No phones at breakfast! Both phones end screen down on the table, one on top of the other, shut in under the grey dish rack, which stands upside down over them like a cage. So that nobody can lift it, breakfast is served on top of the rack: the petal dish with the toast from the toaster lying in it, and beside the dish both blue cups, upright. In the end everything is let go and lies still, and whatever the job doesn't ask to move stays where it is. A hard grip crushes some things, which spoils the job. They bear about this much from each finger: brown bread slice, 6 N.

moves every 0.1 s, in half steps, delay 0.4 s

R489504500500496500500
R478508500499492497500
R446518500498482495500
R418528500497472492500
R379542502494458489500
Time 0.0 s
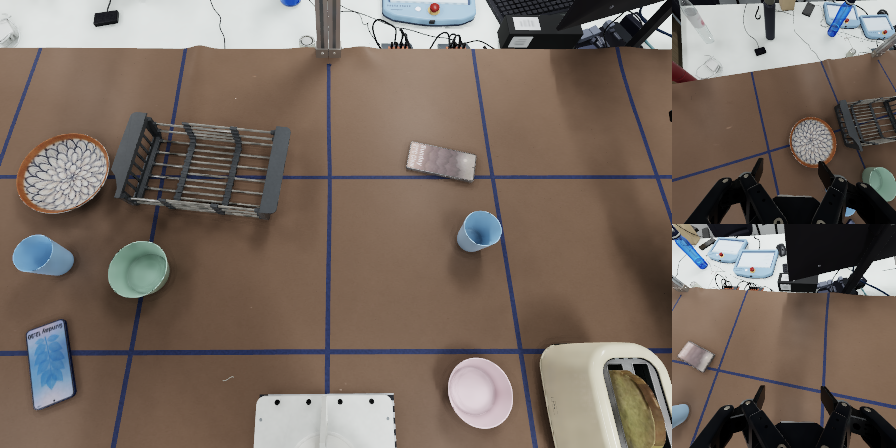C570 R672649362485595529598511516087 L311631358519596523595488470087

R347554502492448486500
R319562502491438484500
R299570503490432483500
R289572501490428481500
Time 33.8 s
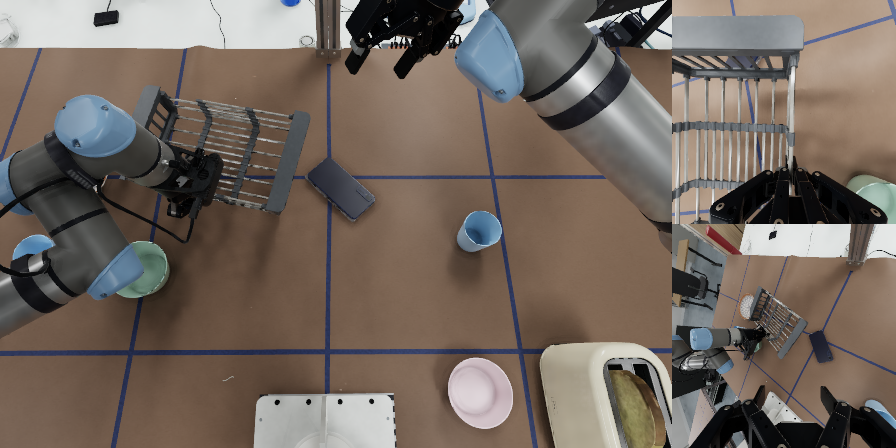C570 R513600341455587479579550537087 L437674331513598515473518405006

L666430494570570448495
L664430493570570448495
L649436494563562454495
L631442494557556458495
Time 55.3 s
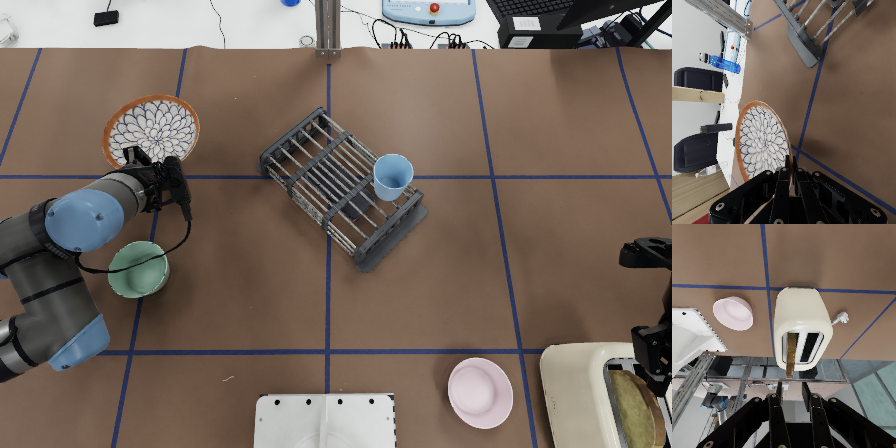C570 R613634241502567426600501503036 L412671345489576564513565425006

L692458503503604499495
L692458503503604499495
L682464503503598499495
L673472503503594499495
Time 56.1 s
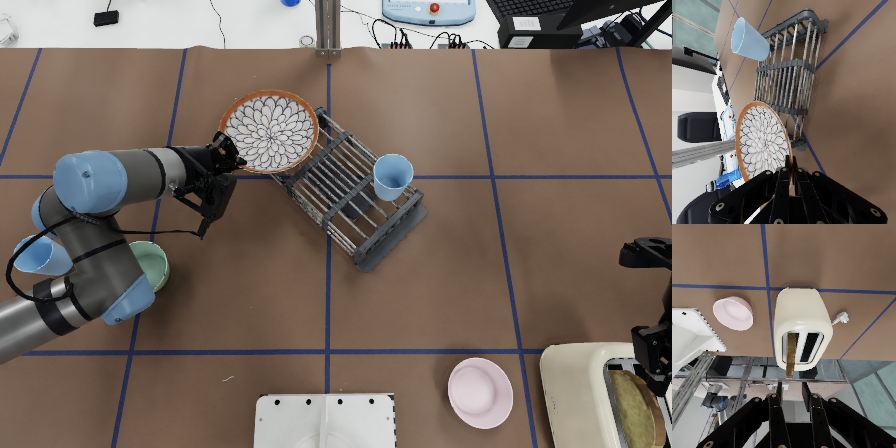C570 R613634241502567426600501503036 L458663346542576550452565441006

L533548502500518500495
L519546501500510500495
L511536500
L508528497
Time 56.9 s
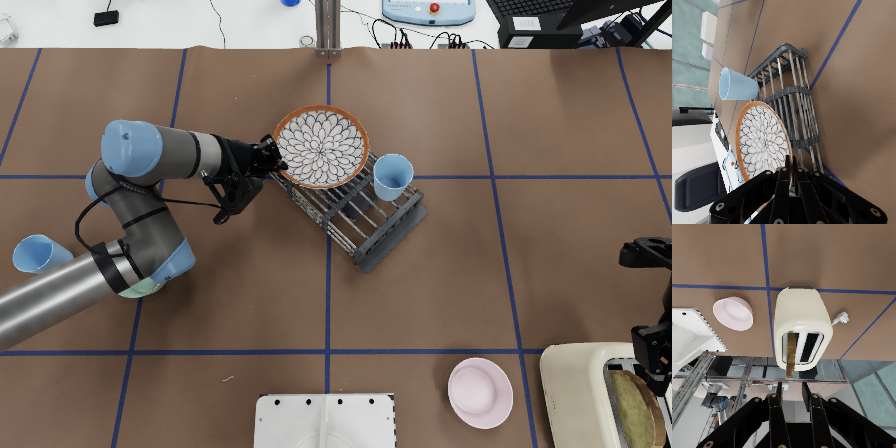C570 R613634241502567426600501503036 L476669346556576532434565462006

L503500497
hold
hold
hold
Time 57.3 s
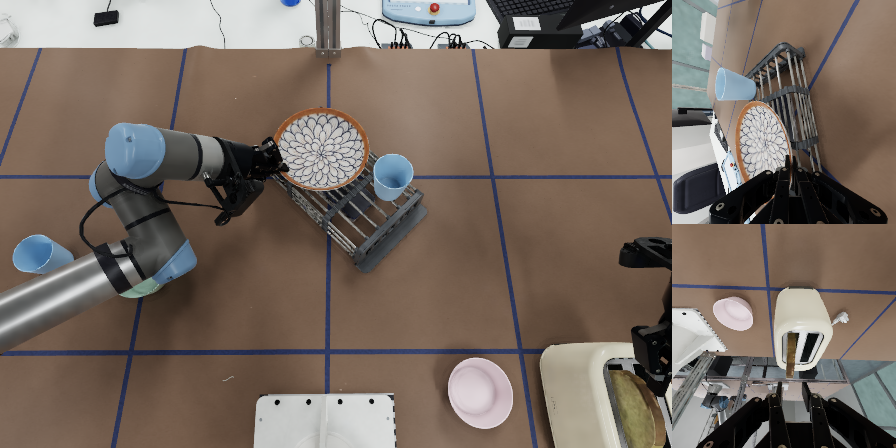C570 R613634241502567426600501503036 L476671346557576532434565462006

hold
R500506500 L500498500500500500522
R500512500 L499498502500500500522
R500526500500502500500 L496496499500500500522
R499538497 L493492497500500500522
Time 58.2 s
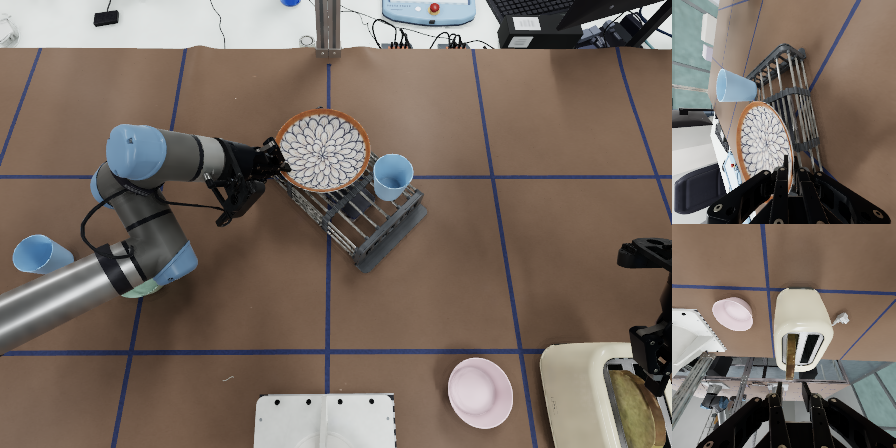C570 R613635241502567426600501503036 L477671346557575532434566463018

R501548460 L393462460490484509540
R501542460 L368468452485478511540
R501532466 L337480444479472515540
R501522475 L316492438476466518540
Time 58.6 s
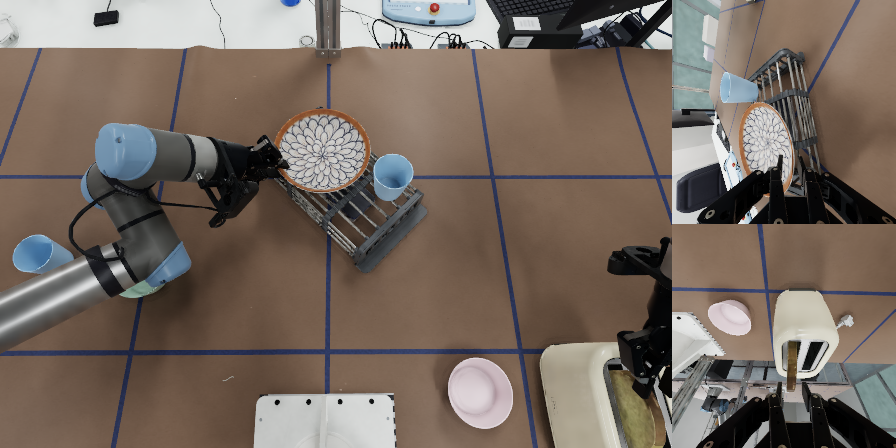C570 R613641240501567426600501502036 L474667344557576532434566462028

R500514483500500500474 L298502434473462519540
R499508491500500500474 L289508430470458521538
R500504496500500500474 L283512428470456522523
L282514427468454522520
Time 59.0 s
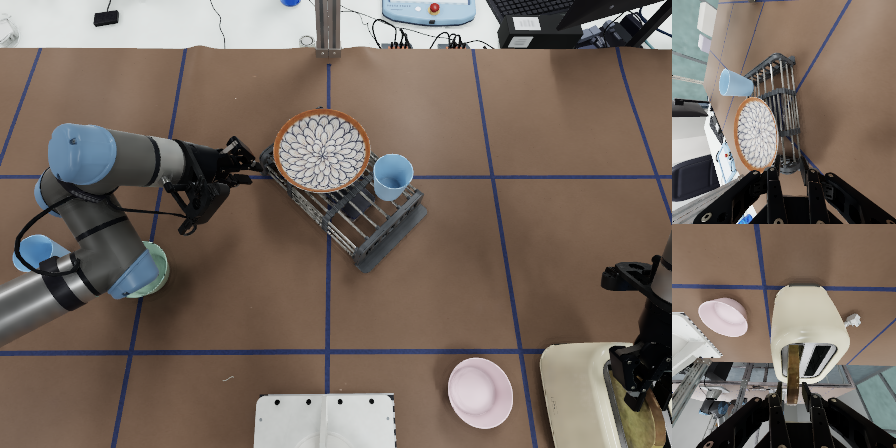C570 R613646235501567426600501502036 L459663338551580532435560454043

R500500500500500500490 L280514426467454524517
L280514426467454524507
R500492500 L280514426467454524500
R500486500 L280514426467456524500
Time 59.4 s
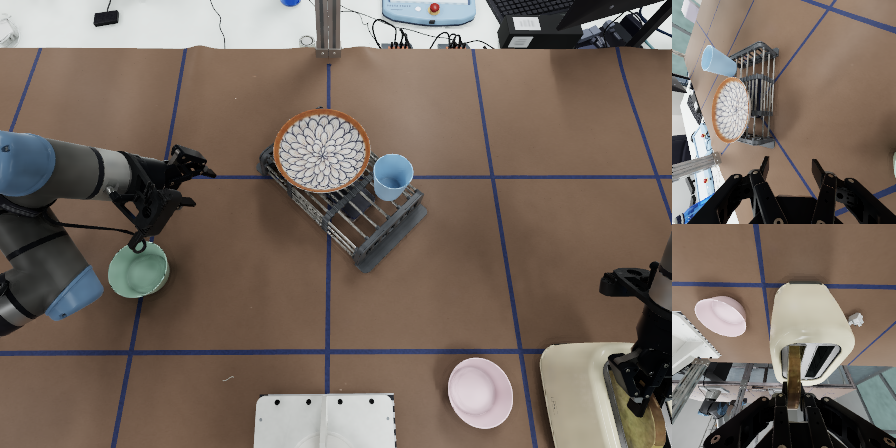C570 R613648234501567426600501502015 L435664330539587530440549437076

R500464500 L278514426467456524500
R499444502 L278514426468454522500
R497422501 L280514424468454522500
R499406502 L282514425468454522500
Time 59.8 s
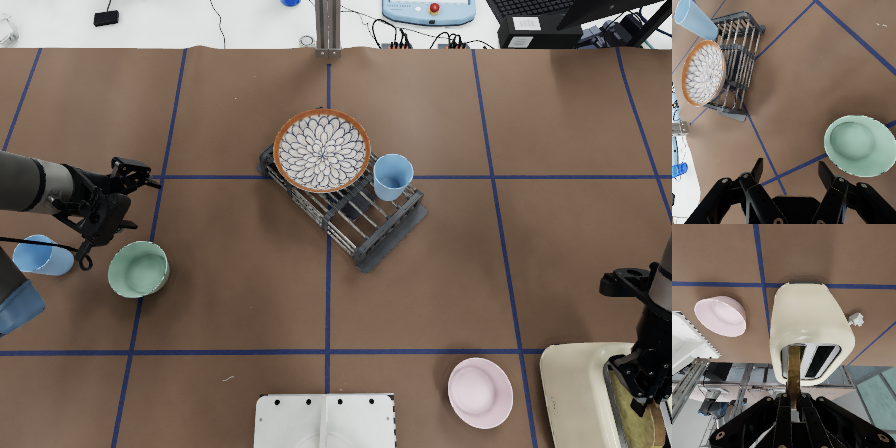C570 R613648233501567426600500502010 L409666322525594524449534421088

R499400502 L300520430470458521500
R500402500 L317526435473462519500
R500418500 L350532445479470515500
R500434500 L378536456482474512500
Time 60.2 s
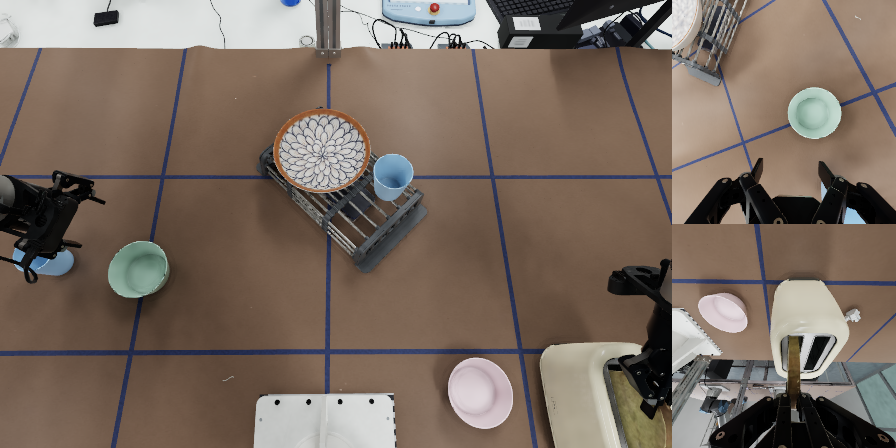C570 R613642233501567426600500501010 L383667313513598514462518409088

R500456500 L415536471487482510500
R500472500 L443532482491488505500
R500484500 L466524489494492504500
R500492500 L479516494
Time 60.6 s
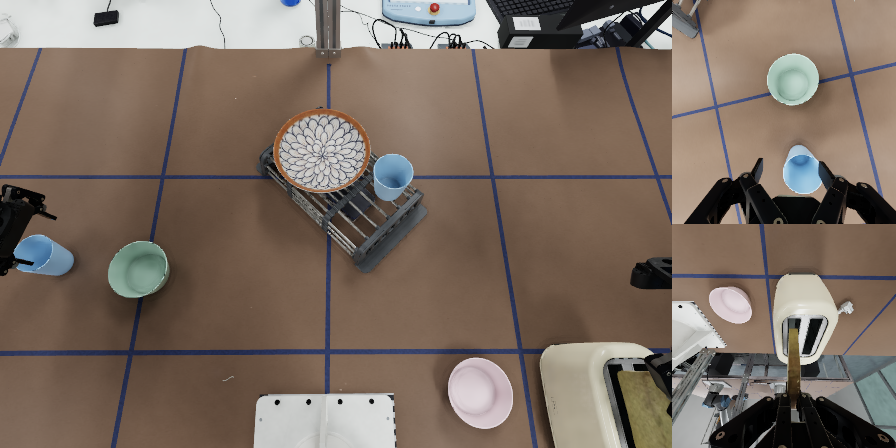C570 R613632233501567426600500501010 L363669306504600505475506403088

R500496500 L488510497
L493506497
L494504498
L496504499
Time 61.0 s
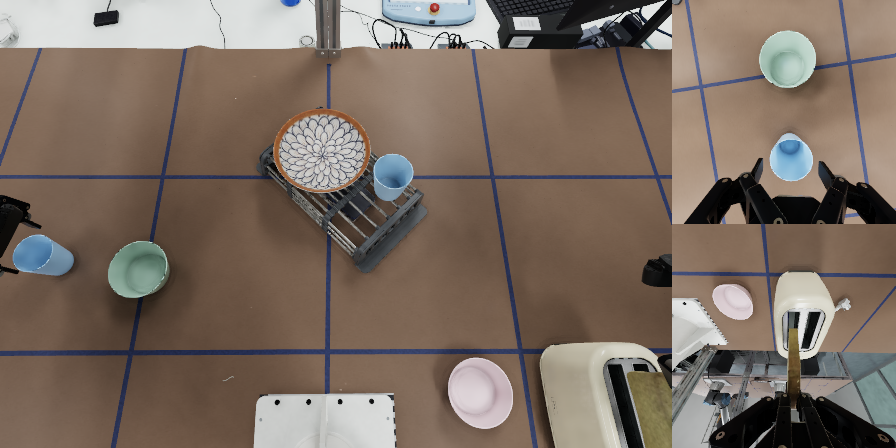C570 R613627233501567426600500501010 L353673303500600501481501402088

L496502499
hold
hold
hold
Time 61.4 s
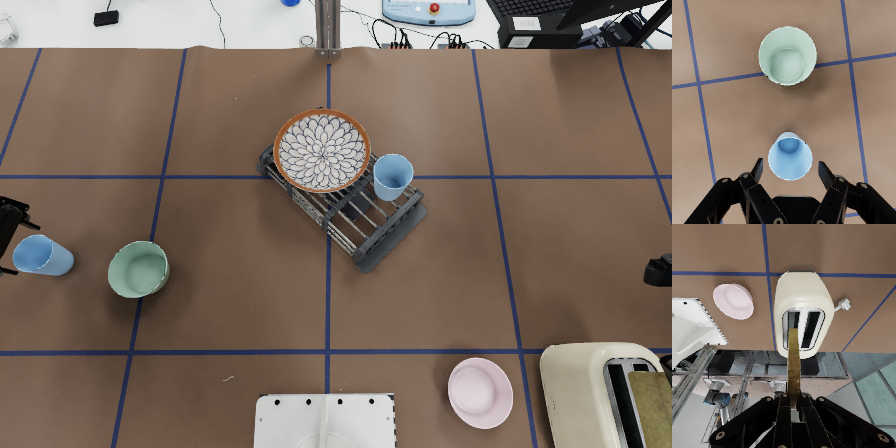C570 R613627233501567426600501502010 L352674302500600500482500402088

hold
R493500508499498497500
R485500516500496496500
R467500534504488491500
R449500553505480487500
R424500580509470482500
R402500601511464477500
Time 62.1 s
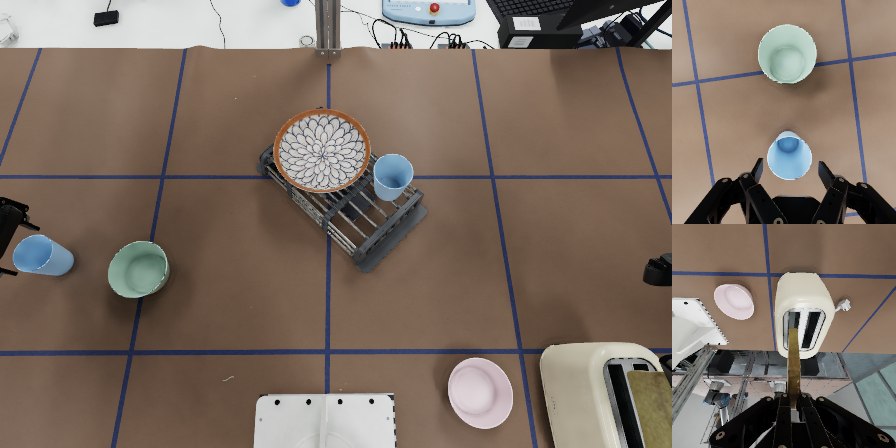C570 R612627234501567426600501502010 L352675302500600500483500402088

R385500618513456473500
R372498630515452472500
R364496638518450471500
R358494642520450471500
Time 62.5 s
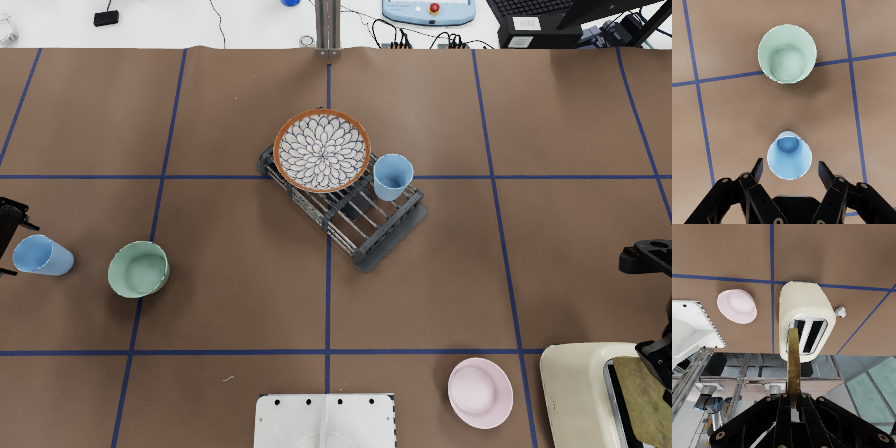C570 R607627240510568428599496509010 L352675302500600500483500402088

R356494643522450472500
R355494645524450473500
R355494645524450473500
R355494645525450473500
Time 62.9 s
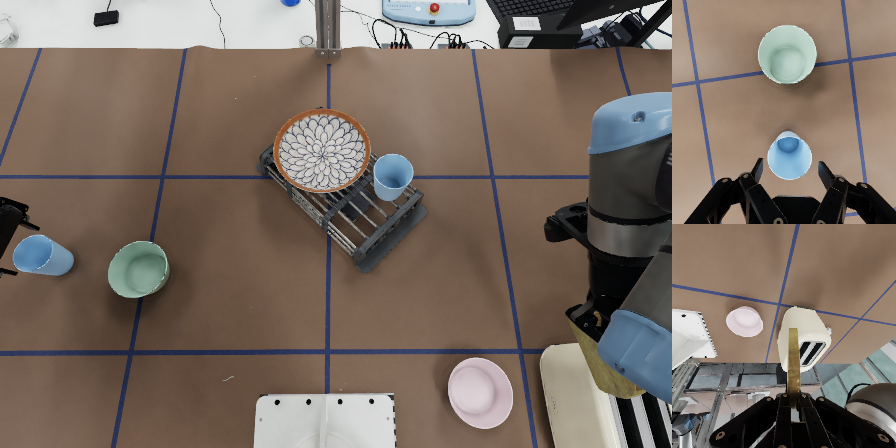C570 R593627255531570436595483527010 L352674302500600500483500402088

R354496647525450475500
R354496647527450476500
R354496647528450477500
R352496646530450479500
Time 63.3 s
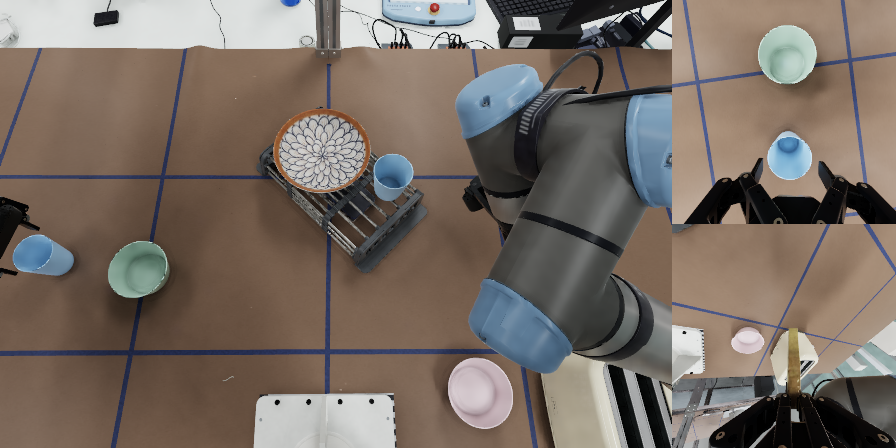C570 R576627272551571451584469544010 L352674302500600500483500402088

R352496648531452480500
R352496648533452481500
R352496648533452483500
R352496648533452483500
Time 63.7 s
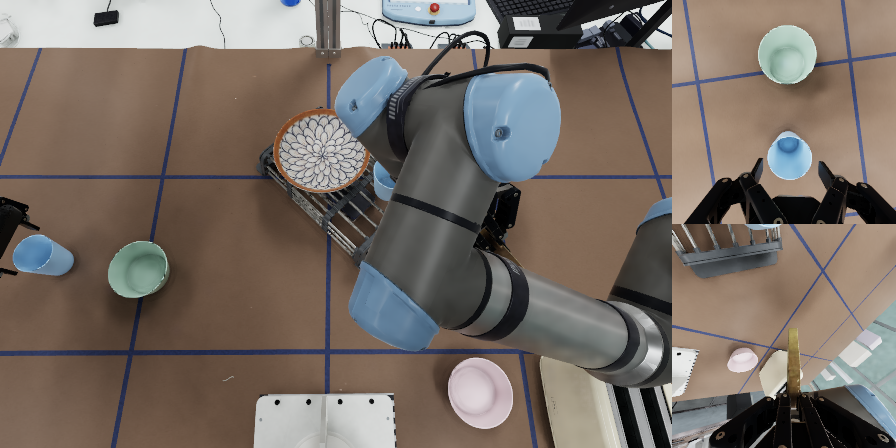C570 R559627290567569471570456556010 L352674302500600500483500402088

R352504646534452483500
R353510644534454485500
R357526639534454485500
R360540636533456487500
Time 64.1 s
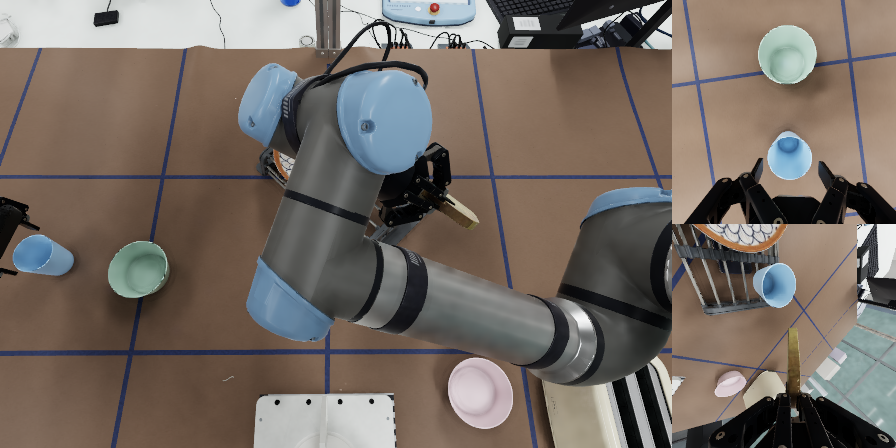C570 R541627308575565495554443562010 L352674302500600500483500402088

R364560633532458489500
R367574630532458489500
R375588621530460490500
R383596613529464492500
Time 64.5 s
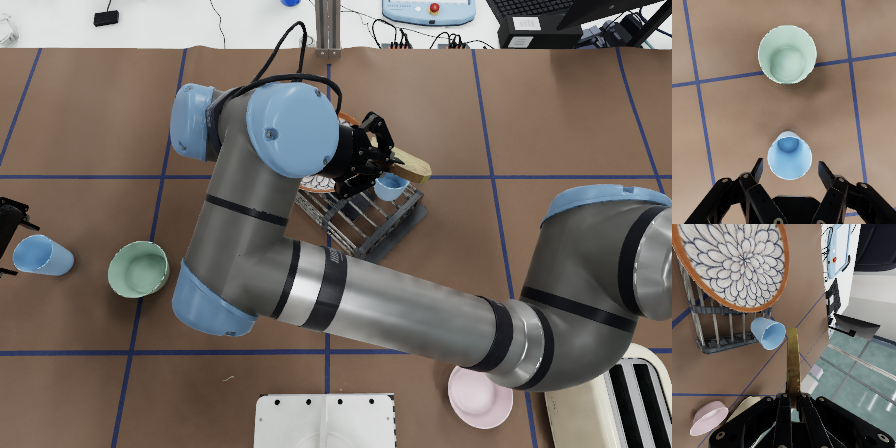C570 R526628323578560516539432562010 L352674302500600500483500402088

R401600592524470494500
R418600577519474495500
R443594553514482497500
R460590536510488497500
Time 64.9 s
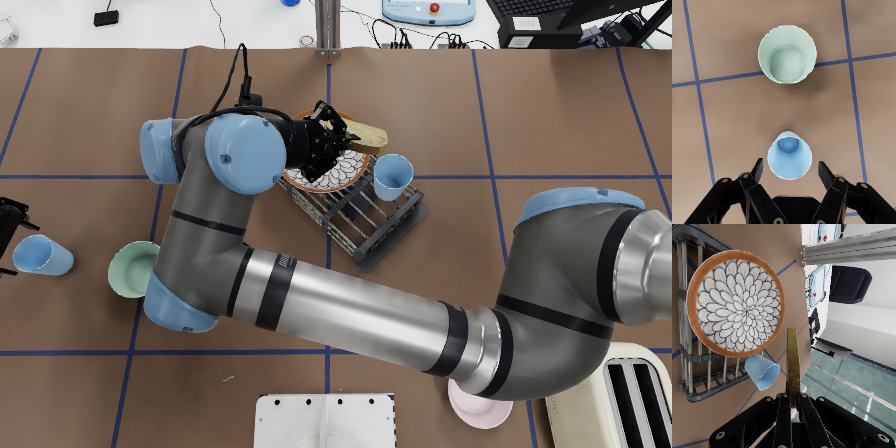C570 R510636340576553538525422558010 L352674302500600500483500402088

R477574521505492498500
R486562509
R492542503
R496528500
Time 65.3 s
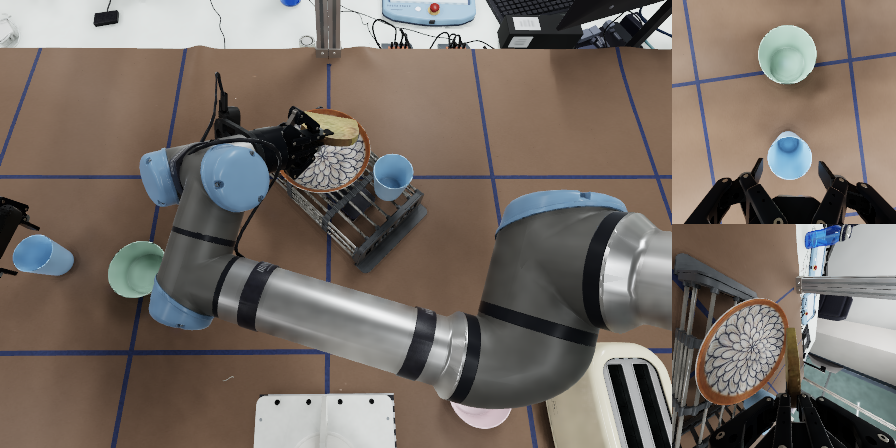C570 R498649351572546552516416552010 L352674302500600500483500402088

R496516500
R496508499
R496504499
hold
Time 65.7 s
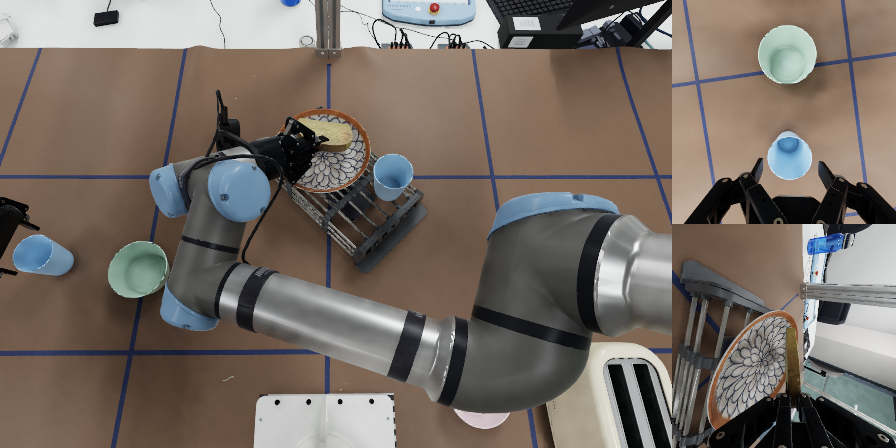C570 R497657353571545555514415551010 L352674302500600500483500402088

hold
hold
hold
hold
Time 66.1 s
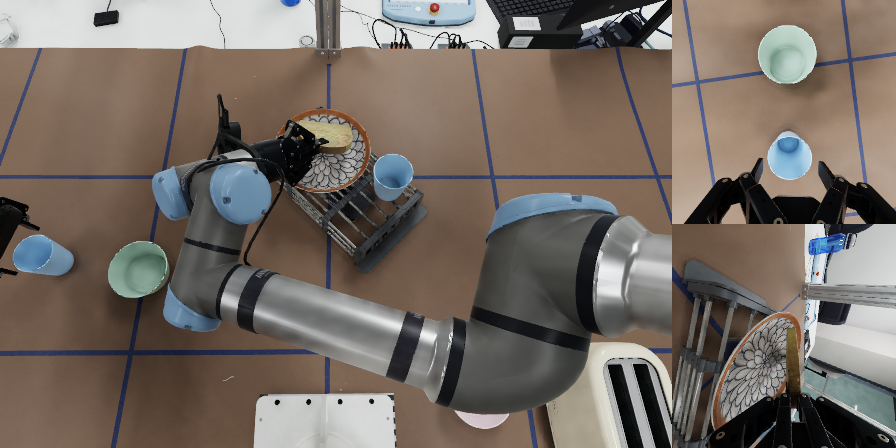C570 R496659353571545555514415551010 L352674302500600500483500402088

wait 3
R502500501500500500520 L500504500
R502500501500500500520 L502508501
R500502500500500500520 L502518501
R496504499500500500519 L502526501
R491508494 L502536501
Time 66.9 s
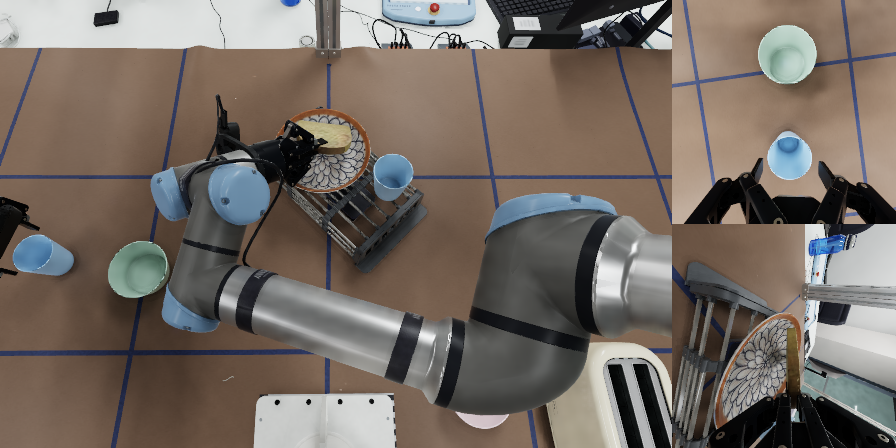C570 R496659353570545555514415551010 L352674302500600500483500402088

R487512490 L502542501
R477512482 L502544501
R470512478 L503542499
R463504473 L503532499
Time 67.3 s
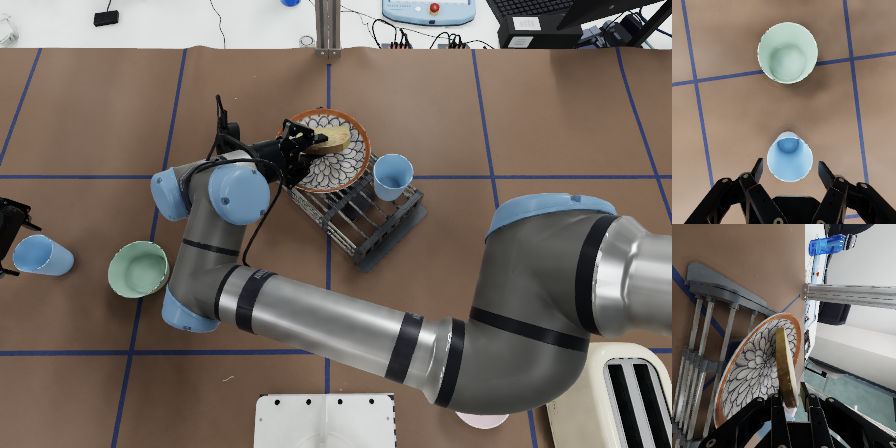C570 R496659353570545555513415551030 L352676302500600500483500401088

R459496469 L503524499
R454480465 L502516501
R449464461 L502510501
R444438457 L502506501500502500480
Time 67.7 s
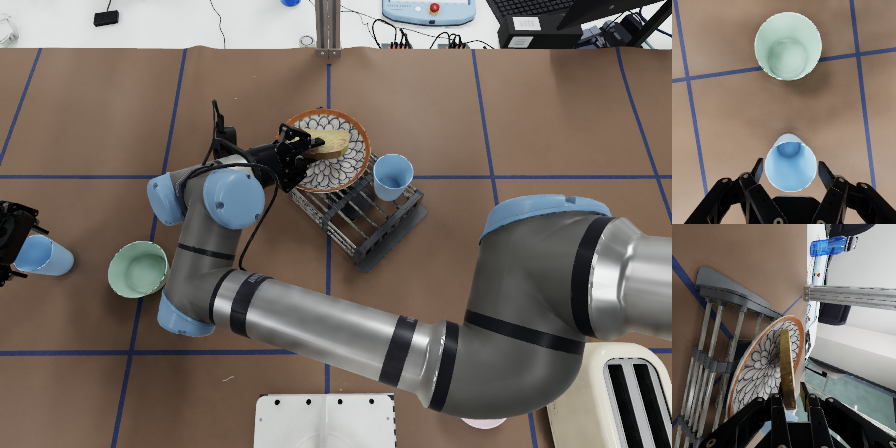C570 R494660351571545555513415551030 L352681302500600500483500401088

R441416453 L502502501500502500480
R448398452502504507500 L502502501500502500480
R454384452501508513500
R479386455504518529540 L500492500500500500488
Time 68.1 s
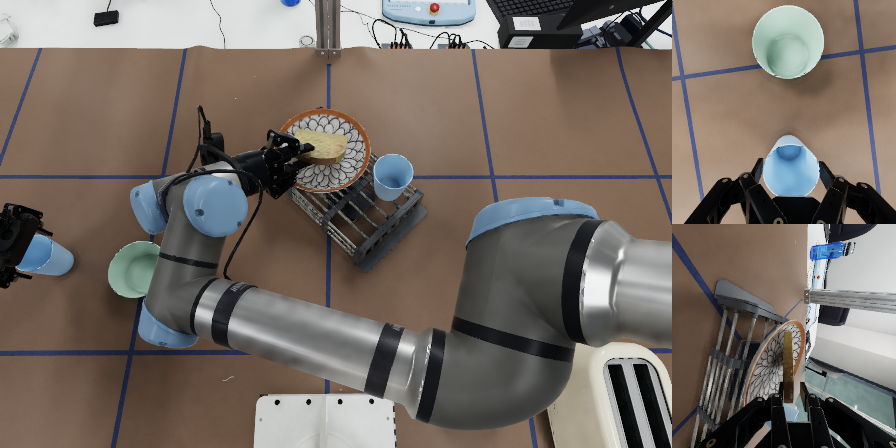C570 R488659347570545555514415551030 L352683302500600500483500401088

R502392458507528543540 L500484500500500500492
R538414463509540564540 L504462500500500500492
R570436470509550581540 L508442501500498500492
R595456471508556595540 L527414502
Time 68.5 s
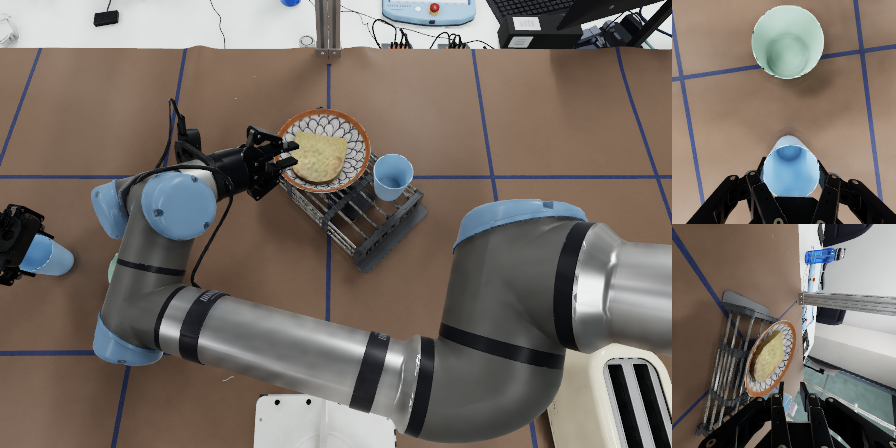C570 R483649343570545555515415551030 L352684302500600500482500402077

R612468473506560605527 L545392505
R622474473504560611517 L578372509500496500490
R629476473500560616517 L605360511501494498490
R631474472497556617500 L636356515501492498490
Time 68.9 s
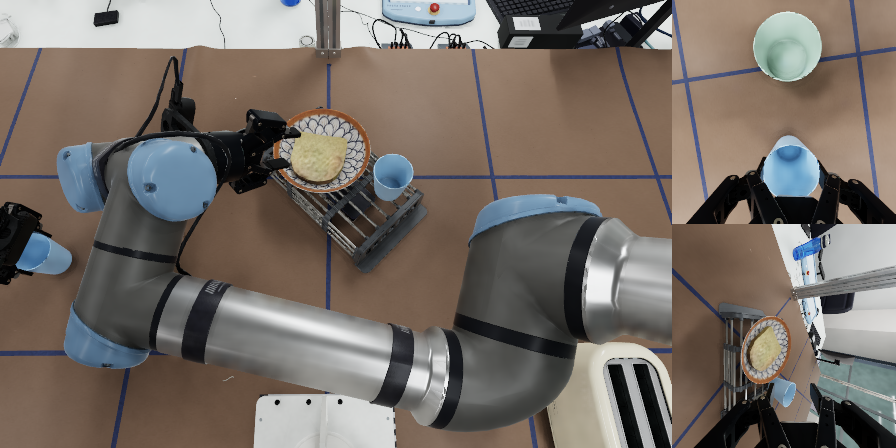C570 R485636337565561546543421544065 L353680302500600500482500402077

R633472473493552617500 L659356517501492498490
R634470471488544613500 L677372520500490500490
R634468471485538610500 L690388521500490500490
R635466469482528607500 L705416520500490500490
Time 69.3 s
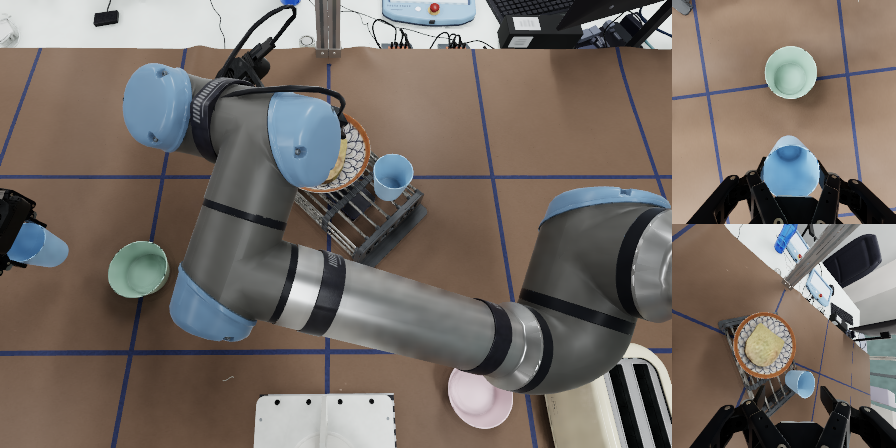C570 R497634335545582535578444529087 L359669303499600500483500401077

R635464469479520603500 L713438521500490500490
R635462467476512598500 L723460523500490500490
R638462466476504594500 L729476524500490500490
R641462465475496585500 L734486523500490500490
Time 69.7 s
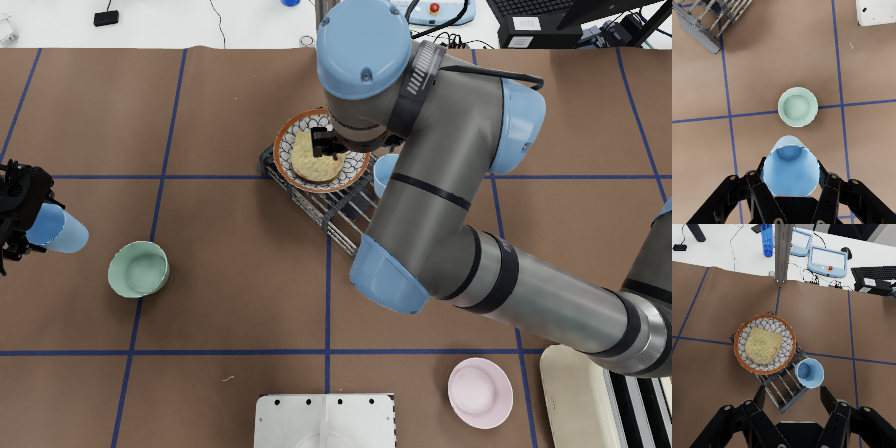C570 R515632332503597526600495508087 L382651306500600500487500401077

R641464465473490580500 L736494524500488500490
R633470468476486566500 L736496524500488500490
R623476471478482556500 L736496524500488500490
R600482475484484541500 L737496525500488500490
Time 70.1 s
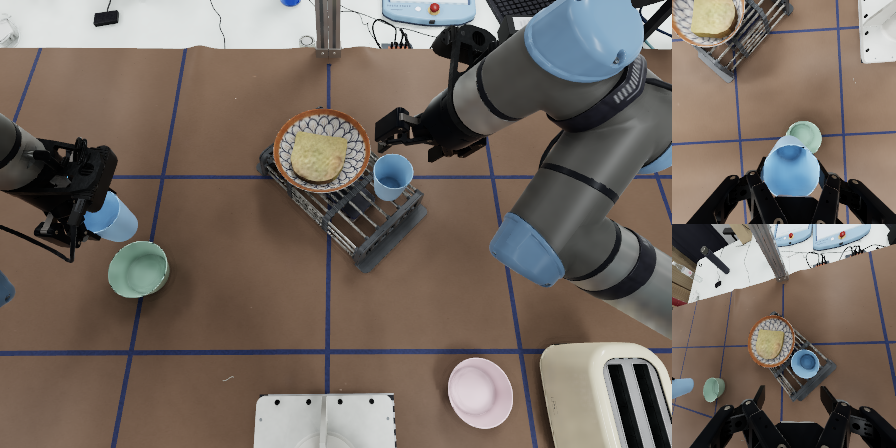C570 R528629329468593519595532500087 L405646309500600500490500400077

R578488481488486530500 L737496525500488500490
R555494487493490519500 L737496525500488500490
R533496492494494510500 L737498525500488500490
R520498497496498505500 L737498526500488500490
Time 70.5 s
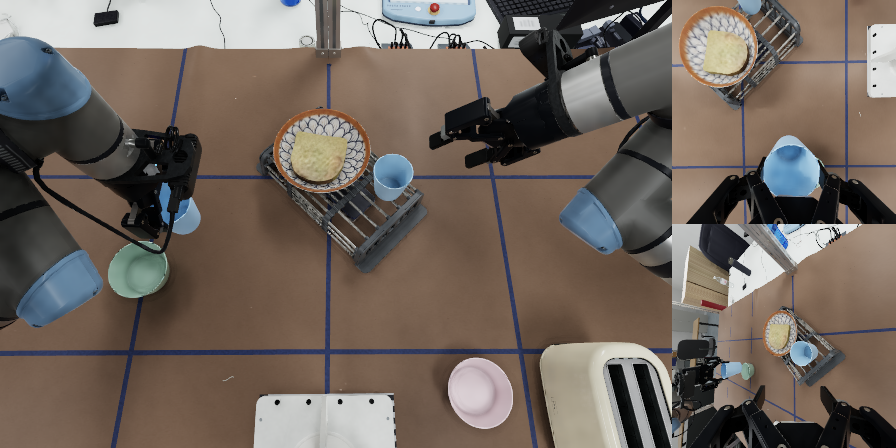C570 R545624326437578507578563499087 L436645313500600500496500400077

R512500498 L737498526500488500490
R506500500 L731500524500490500490
R504502500 L727502525500490500490
L702514521500490500490
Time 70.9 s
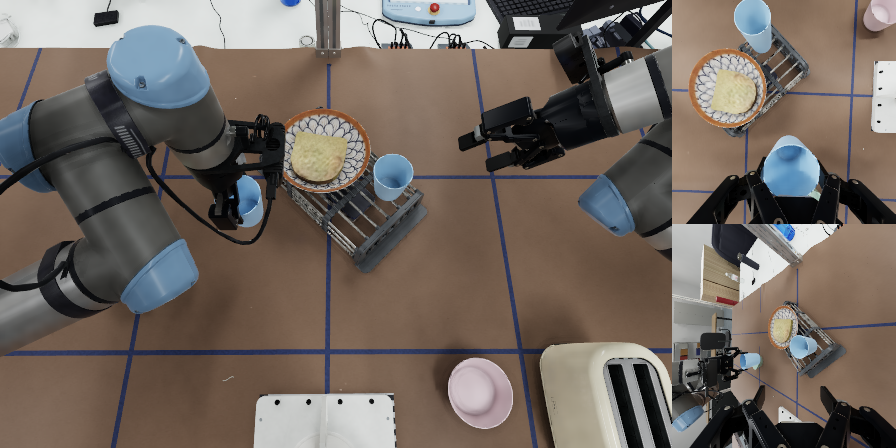C570 R552623324430571501571570500087 L465645316500600500500500400077

L678526518500492500490
L634546514500494500490
L600564509
L562574505
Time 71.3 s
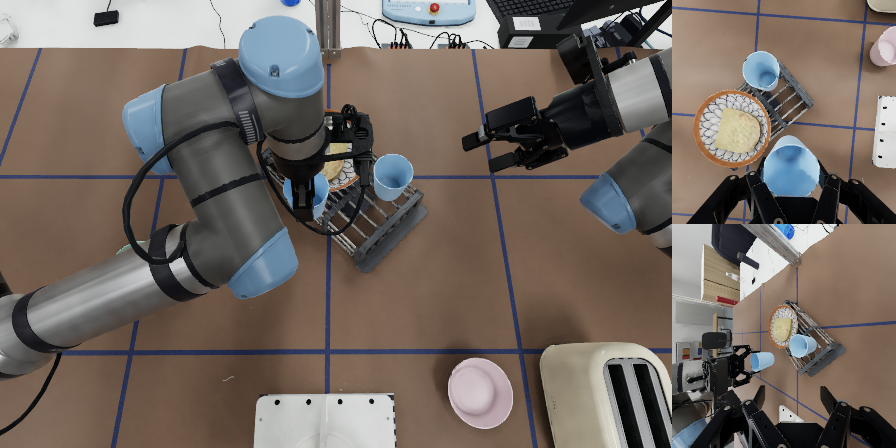C570 R553623323429571500571571500087 L493646319500600500505500400077

L535580503
L519572501
L508562501
L504546500
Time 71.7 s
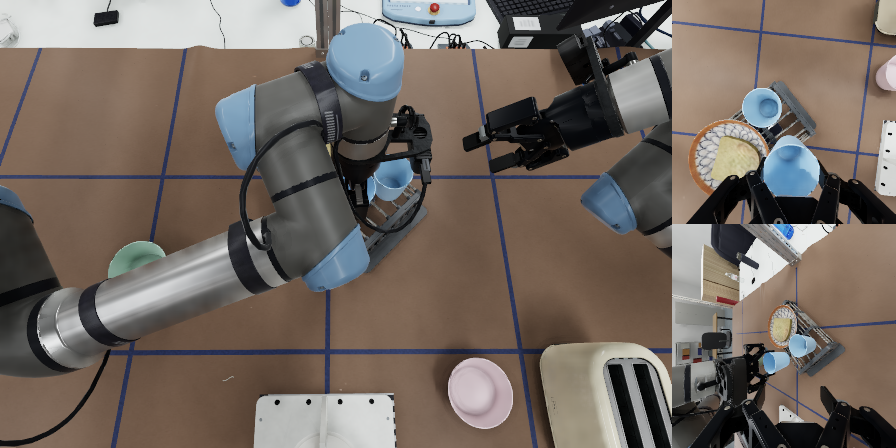C570 R553623323429571500571571499087 L510651321500600500508500400077

L498534499
L498522499
L496512499
L496508499
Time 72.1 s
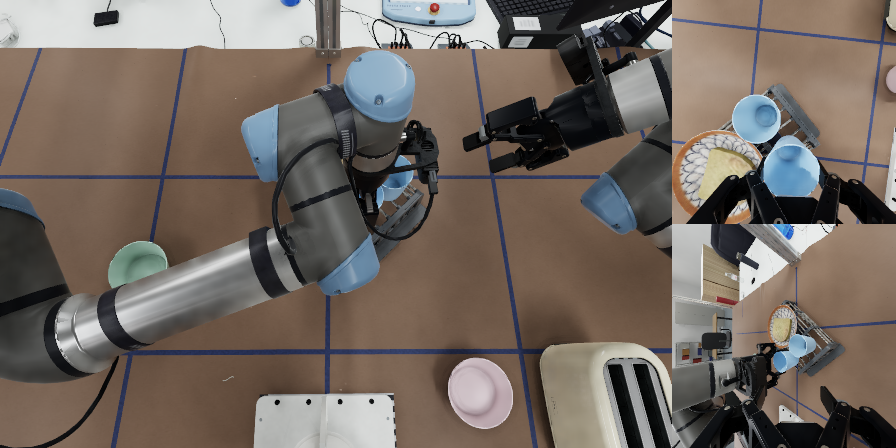C570 R553623324429571500571571499087 L514659322500600500508500400077

L496504500
L497504501
hold
hold
